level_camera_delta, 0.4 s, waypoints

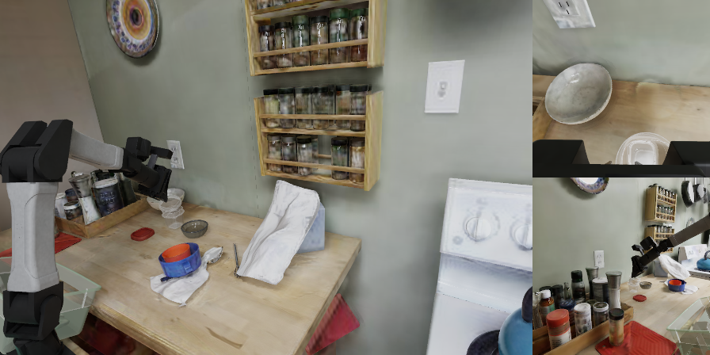R -385 386 958, 16 61 78, 93 17 -33, 25. Camera 494, -3 33 94, 100 8 0

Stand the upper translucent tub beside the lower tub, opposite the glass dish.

R500497500500500500475
